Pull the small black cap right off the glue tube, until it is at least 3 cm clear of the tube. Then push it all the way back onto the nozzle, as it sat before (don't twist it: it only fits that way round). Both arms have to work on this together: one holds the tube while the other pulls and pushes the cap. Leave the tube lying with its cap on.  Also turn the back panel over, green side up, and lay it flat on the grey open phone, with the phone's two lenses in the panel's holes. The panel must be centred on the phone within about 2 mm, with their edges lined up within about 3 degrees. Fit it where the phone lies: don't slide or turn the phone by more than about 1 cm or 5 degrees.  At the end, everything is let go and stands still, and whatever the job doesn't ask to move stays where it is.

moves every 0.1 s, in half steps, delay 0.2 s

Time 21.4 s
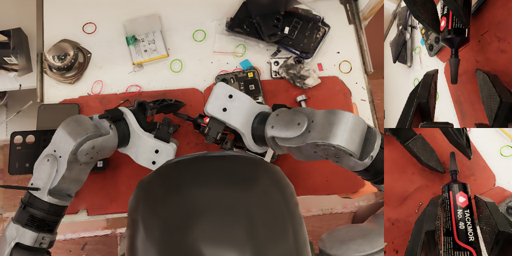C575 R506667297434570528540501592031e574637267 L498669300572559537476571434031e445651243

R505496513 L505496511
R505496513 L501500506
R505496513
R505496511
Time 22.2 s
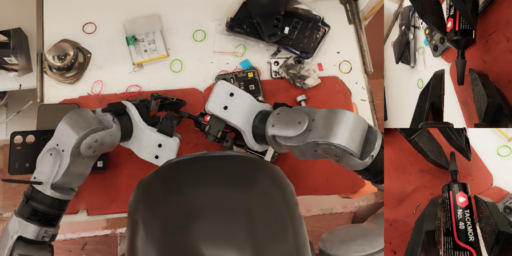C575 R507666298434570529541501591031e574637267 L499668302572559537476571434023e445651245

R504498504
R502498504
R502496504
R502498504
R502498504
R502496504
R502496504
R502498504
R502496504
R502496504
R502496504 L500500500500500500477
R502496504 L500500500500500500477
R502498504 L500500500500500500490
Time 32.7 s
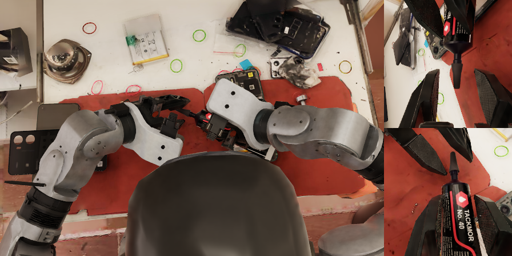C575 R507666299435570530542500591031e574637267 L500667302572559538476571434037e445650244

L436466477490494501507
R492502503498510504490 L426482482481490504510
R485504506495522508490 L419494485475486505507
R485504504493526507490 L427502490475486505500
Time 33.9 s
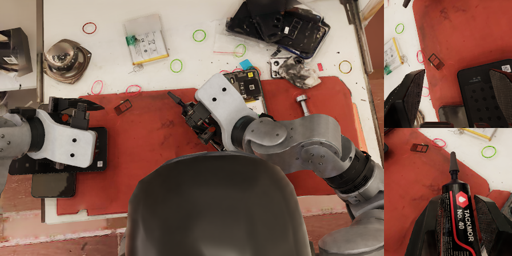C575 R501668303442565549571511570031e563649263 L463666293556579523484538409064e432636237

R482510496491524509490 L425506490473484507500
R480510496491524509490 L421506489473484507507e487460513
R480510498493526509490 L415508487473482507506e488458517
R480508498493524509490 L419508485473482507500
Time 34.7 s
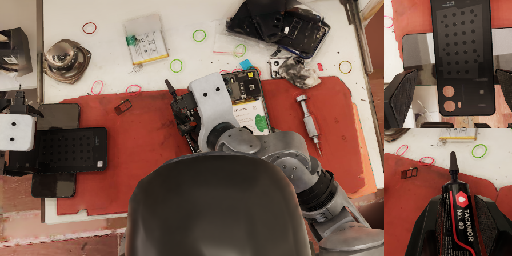C575 R497670305454564562588524541031e553656256 L440670289548587507499508400081e428626242

R489506493498508504490 L455504487485490506500
R487512491498504504490 L471502491492492503500
R485518490498502502490 L485500494496494502500
R485520490 L490494499
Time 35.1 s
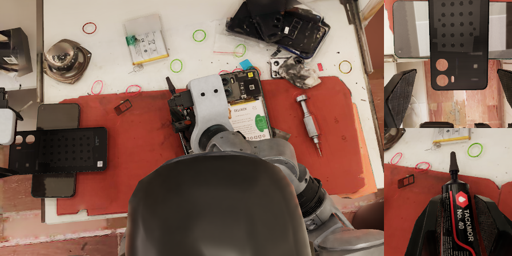C575 R497671306458564565591526533031e550657254 L434671287545589501502500400082e428624245

R485516488 L492492501e496478504
R487514489 L490492501e496474504
R489514487 L490494501
R491514487 L492498499
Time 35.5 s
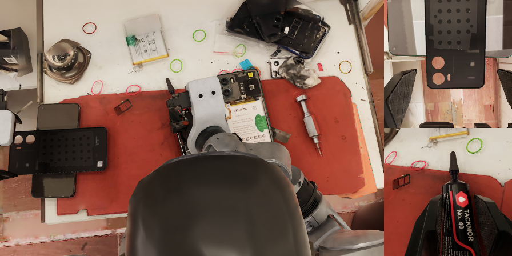C575 R496674307459564565591526531031e549657253 L433671287545589500502499400082e428623245

R491514487 L488494503
R489508489 L487492505
R489506487 L487492505
R492506485 L488492503
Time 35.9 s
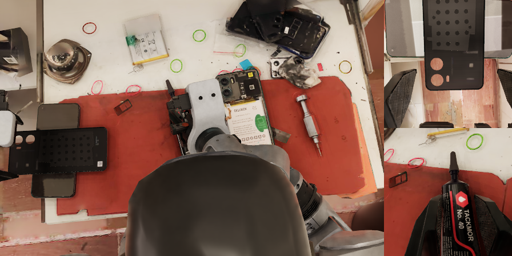C575 R496675307459563566591527531031e550657252 L434671287546589499502498400082e428621246

R492506485 L488492503
R492506485 L488492503
R492506485 L488492503
R492506485 L488492503
R493506487 L488492503
R495504489 L488492503
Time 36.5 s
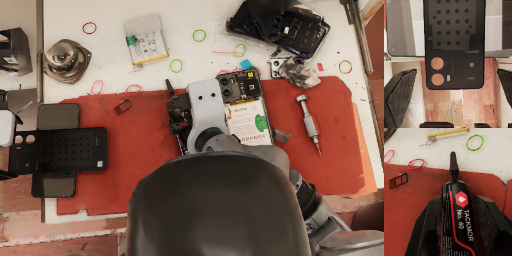C575 R496676307459563566591527531031e550657252 L434671287546589499502498400082e428621246

R497504492 L488492503
R497504492 L488492503
R499504492 L488492503
R499504492 L488492503
R499504494 L490494503
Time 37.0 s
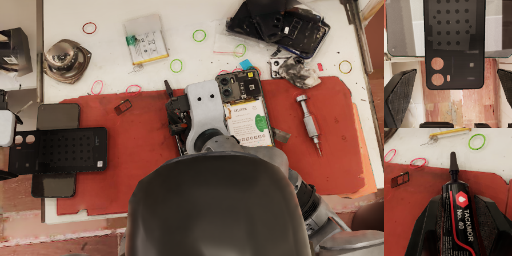C575 R495676306459563566591527532031e550657252 L434671287545589499502498400082e428621246

R499504494 L492494503
R499504494 L492494503
R499504494 L492494503
R499504494 L492494503
R499504494 L492494503
R499504494 L492494503
R500504496 L492494503
R500502498 L492494503
R500504498 L492494503
R500504498 L492494503
L492494503
L494494503
L494494503
R500504498 L494494503
L492494503
L492494503
L492494503
R500502498500500500514 L494502503504498500500
R500502498500500500513 L495510506504498498500
R502476498504502500516 L498518504504498496500
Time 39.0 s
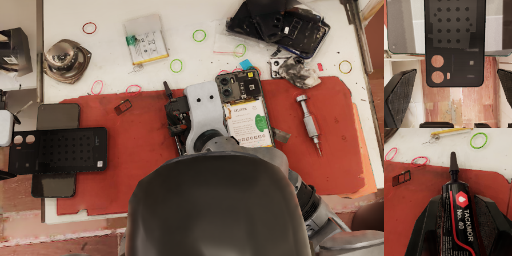C575 R495676306458563565591527532031e550657252 L433671287545589500503499400082e428622246

R503440508511506505506 L500522502
R531434515516510500514 L496520500
R556440524521514494512 L496520498
R552456524517514494507 L496514498e501494510
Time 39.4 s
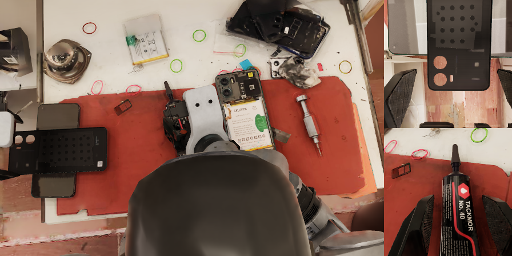C575 R496673304460564566592523533052e551657251 L434674288547588502503501400082e428623247

R558468522515514490513 L494512497e501492510
R562472523515514490512 L496512498
R566474523517514488507 L496514496
R542476521513512495500 L498508500
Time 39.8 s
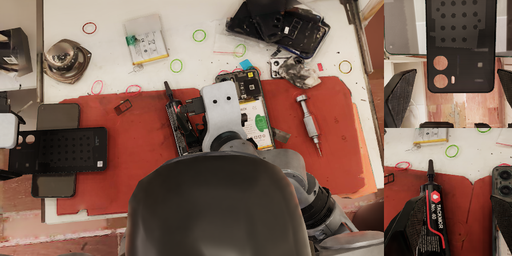C575 R507670306471562573595511528070e554657251 L433676288546589502503500400082e428623248

R534476520512512497512 L496506500
R536476520512512497512 L496506500
R536476518513510495507 L496506500
R532476520513510495500 L496506500
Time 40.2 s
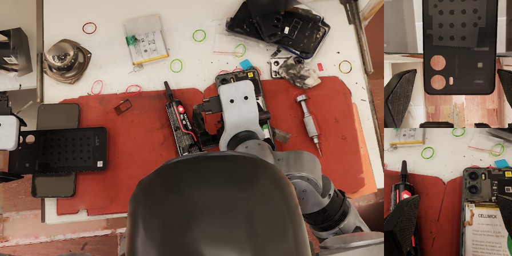C575 R514669308477561576597505525081e558656250 L434678288547588502503501400082e429624248

R526478517510508497500 L496506500e501492510
R524480517510508499500 L496506500e501492510
R522478517510508501500 L496504498
R518478516510508501500 L494504495
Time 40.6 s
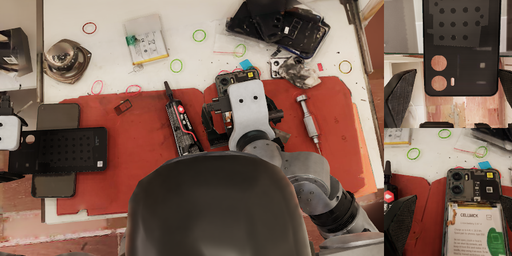C575 R518669309482560578597500523082e560655250 L434678288547588502502501400082e429624248

R518478516510508501500 L494502499
R518478516510508501500 L494500501
R516478516510506501500 L496500502
R510478515510506503500
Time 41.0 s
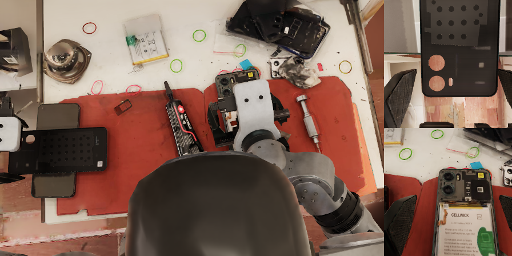C575 R521669309484560579598498521082e561655250 L433679287547589502503500400082e429623249

R507480513510506503500
R505480513508506505500
R503480512508504505500
R501480510508504505500
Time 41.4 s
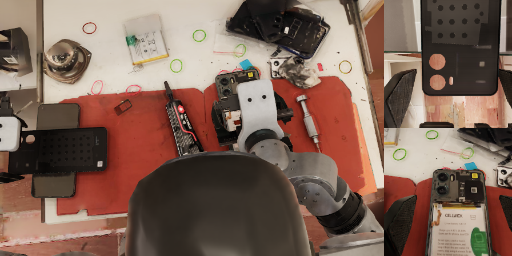C575 R522669310486559580598496520082e562654249 L433679287547589502503500400082e429623249

R501480512508504505500
R501480510508504505500
R501480510508504505500
R501480510508504505500
R501480510508502505500
R501480510508502505500
R501480510508504505500
R501482510508504505500
R501482510508504505500
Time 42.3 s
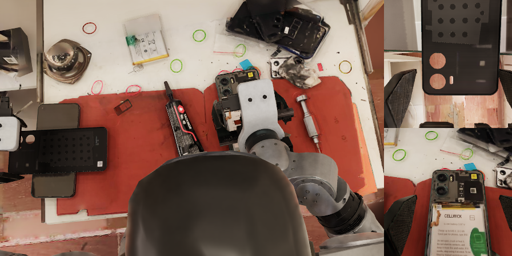C575 R522669309486559580598496520082e562654249 L433679288546589502504500400082e429623249

R501482510508504505500 L500500500500500498494
R501480510508504505500 L500500500500500498494
R501480510508504505500 L500500500500502498488
R501480510508504505500 L502500498500502500488
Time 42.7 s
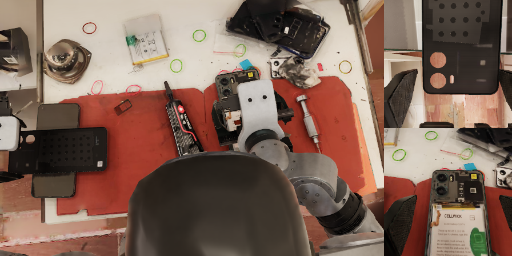C575 R522669309486559580598496520082e562654249 L433679288547588503504501400077e429623249

R501480510507504507500 L502500498500502500488
R501482510507504507500 L502500498500502500494
R501480510507504507500 L500502498500500500494
R499472512502494516500 L504474500500502500494
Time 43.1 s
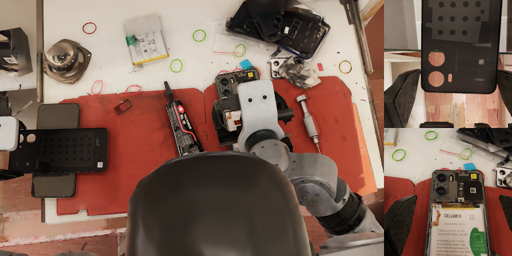C575 R522669309485559580598497520082e563654249 L433679288547588502504501400074e429623249

R495466511497484528500 L508444501502502500504
R491460509494476536500 L525442507517508496500
R489456511494476540500 L543458513531514491500
R489456509494476540500 L556474518541518488500
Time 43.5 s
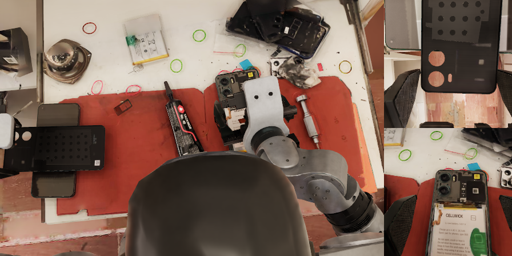C575 R521667309473560575596507529082e566652250 L433672288546589504503503400074e428619246

R491460511491478541500 L560472525547520491500
R493458511491478541500 L562472525547520491500
R495458513492478539500 L562474523547520491500
R495456511492476539500 L560476521545520491500
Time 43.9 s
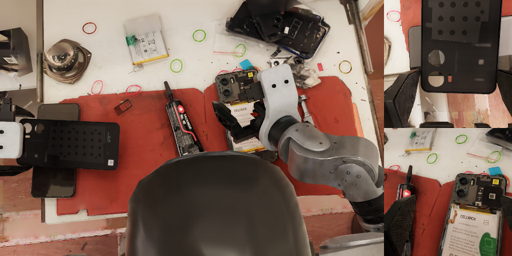C575 R519664308448558563585530542082e571648251 L442668291552583521495528404074e427614242

R495454513494476540500 L558476520547520493500
R494454515494478540500 L558476520547520493500
R496454516494478538500 L556476518545520493500
R496454516494478538500 L559476516545522493500
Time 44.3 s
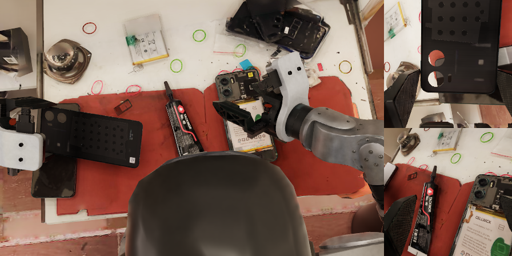C575 R517660308428550547569551551082e575645253 L451665295558572537489553416074e427612240

R497454514494476538500 L559476514545520495500
R498454516494478538500 L559478514545520493500
R498458516494478536500 L559478516545520493500
R498460514494478536500 L557478516545520493500
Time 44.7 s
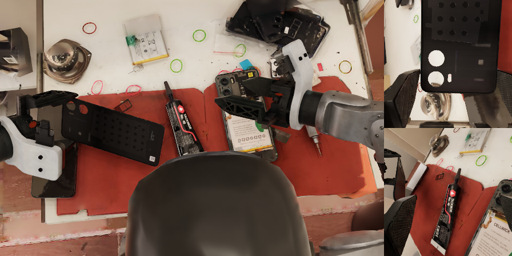C575 R515656307412536530547569555082e575643257 L461661298566558548483573434074e427612239

R498460514494476536500 L557478514545520495500
R498460514494476536500 L557478514545518495500
R498460514494476536500 L557478514547518495500
R499460512494478534500 L557478514547518493500e506554505
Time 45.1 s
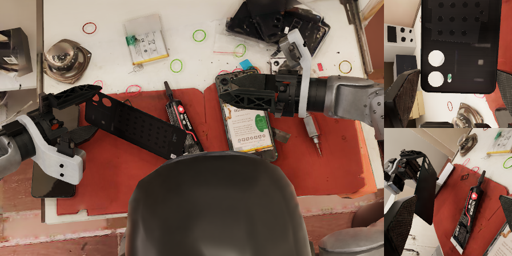C575 R514652307402518512522581554082e574641263 L470657301573541554482589458074e427617239

R499460512494478536500 L557478514547520493500e509558507
R499468512499486524500 L555476514547518495500
R500478514505496513500 L553476514547518497500
R500478514509502507500 L553476514547518495500
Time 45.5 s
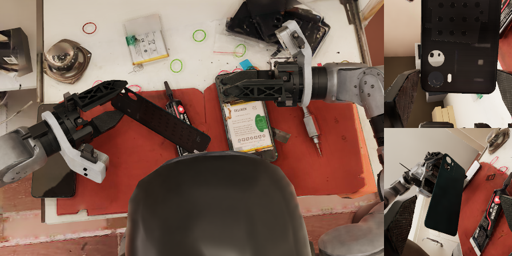C575 R513648307400501497499588548082e572639269 L480654304580522555484597484074e428626241

R500474516511502505500 L555476512547520495500
R498474516513502505500 L553482512545518495500
R498474514513504505500 L553484510543518495500
R500474516513504505500 L551484510541516494500
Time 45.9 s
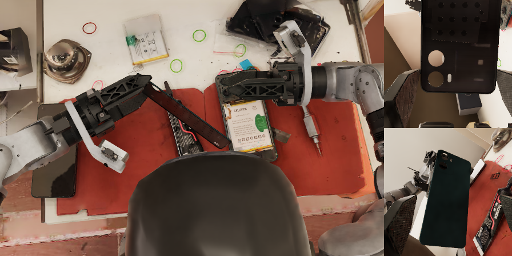C575 R513649306400501496499588547082e571639270 L489649307587504550488598513074e432633245

R500474514511504505500 L543486509536514498500
R500470516511504505500 L538488506530512497500
R500470516511504505500 L524492501518508498500
R500470516511504507500 L520494498514506498500
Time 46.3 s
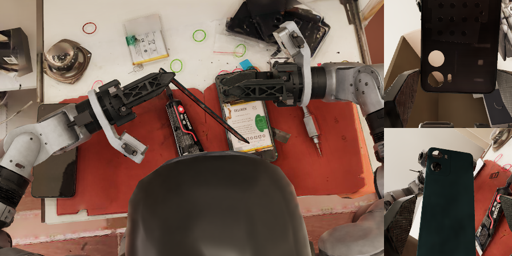C575 R513649306400501496499588547082e571639270 L497647309590492542492593535074e436638250

R500468516513502507500 L520492500514506498500
R500468516513502507500 L522490500516508498500
R500470516513504507500 L520490500514506498500
R500474516511504505500 L518490500514506498500
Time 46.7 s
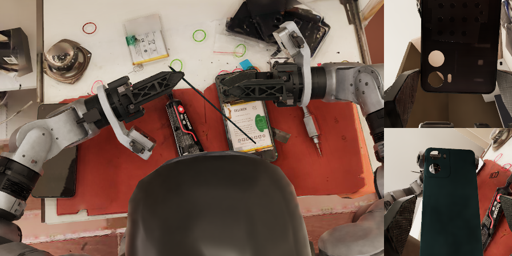C575 R513649306400501496499588547082e571639270 L500646310591488539494591542074e438640253

R500474516511504505500 L520488500514506498500
R500474516511504505500 L520488500514506498500
R500472516511504505500 L516492498510506497500
R500472516511504505500 L512494497506504497500
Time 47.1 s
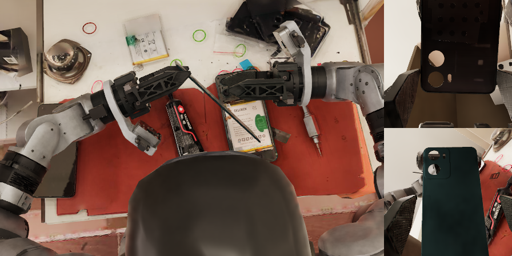C575 R513649306400501496499588547082e571639270 L502645310592485536496588548074e439641254

R500472514511504505500 L508494497
R500472514511502505500 L508492497
R500470514513502507500 L507492495
R500470516513502507500 L507492495
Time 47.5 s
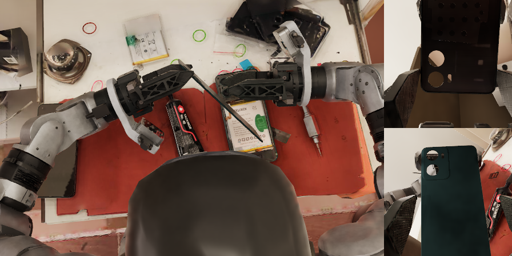C575 R513649306400501496500588547082e571639270 L502646311592484535497587549074e440641255

R500472516513504505500 L507492495
R500476516512504503500 L507492495
R500474516511504505500 L507492495
R500472516511504505500 L506494497
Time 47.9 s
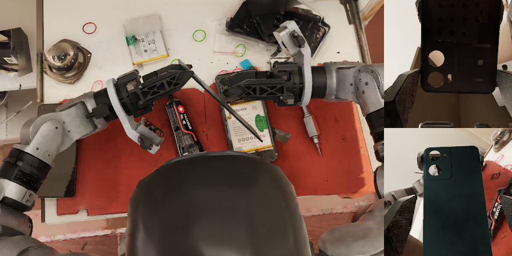C575 R513649306400501496499588547082e571639270 L502645311592483535497587550074e440641255

R500472516511504505500 L504496498
R500472514511504505500 L502496500
R500470514511502507500
R500470514511502507500
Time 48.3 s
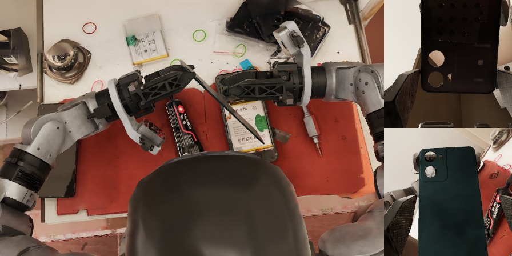C575 R513649306400501496500588547082e571639270 L503645310592483534498586550074e440641255

R500470516511504507500
R500472516511504505500
R500472516511504505500
R500472516511504505500
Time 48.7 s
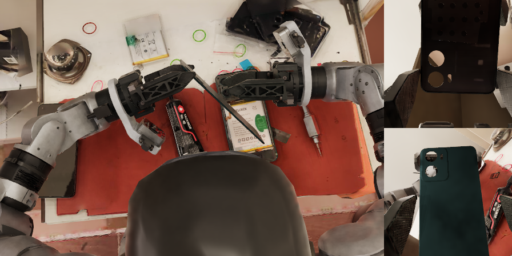C575 R513649306400501496499588547082e571639270 L503645310592483534498586550074e440641255

R500470516513504507500
R500470516513502507500
R500470514513502507500
R500472514511504505500
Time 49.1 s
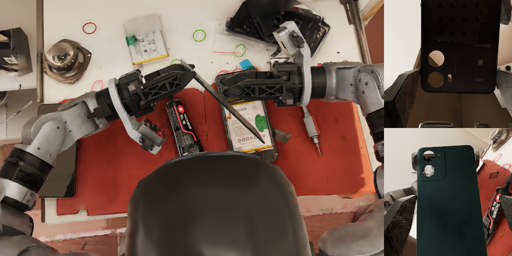C575 R513649306400501496499588547082e571639270 L503645310592482534498586551074e440641255

R500474516511504505500
R500472516511504505500
R500470516511504505500
R500472516511504505500
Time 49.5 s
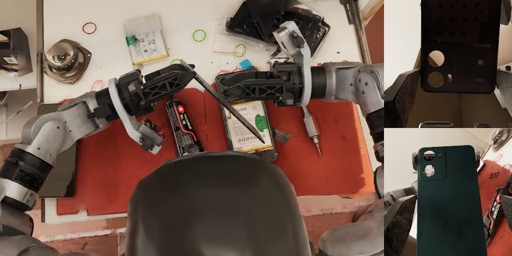C575 R513649306400501496499588547082e571639270 L503645310592482534498586551074e440641255

R500470516511504507500
R500468516513502507500
R500468516513502507500
R500470516513504507500
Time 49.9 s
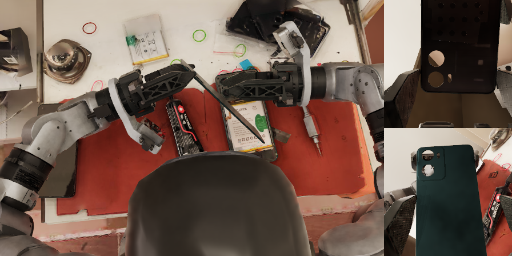C575 R513649306400501496499588547082e571639270 L503645310592482534498586551074e440641255

R500474516511504505500
R500474516511504505500
R500472516511504505500
R500472514511504505500
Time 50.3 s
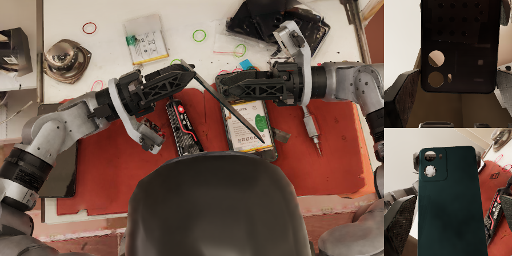C575 R513649306400501496499588547082e571639270 L503645310592482534498586551074e440641255

R492462517519506510500
R484450518525508515500
R478452518525506515500
R478458514519504510500
R485466512513504507500
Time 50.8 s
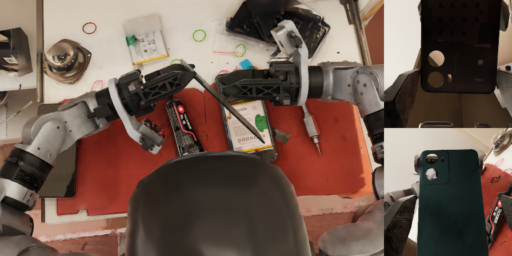C575 R511647307400498497497586551082e571640269 L503645310592482534498586551074e440641255

R487466511513504507500
R487468511511504507500
R489472511511504507500
R489472511511504509500
